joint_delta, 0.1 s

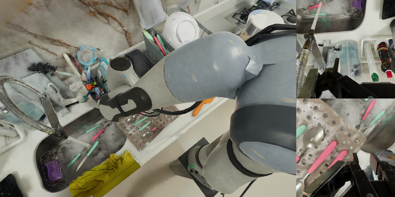R joints 8 4 16 -142 19 156 52, 475 -76 321, 12 22 -97, 69 68 24, 27. L joints 5 -63 5 -159 2 125 9, 346 352 594, 48 2 -88, 2 100 3, 87. Camera 131 -47 1014, 36 -26 -90, -58 -81 0

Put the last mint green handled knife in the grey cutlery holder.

R531640520582538531578499 L500500500500500500500501
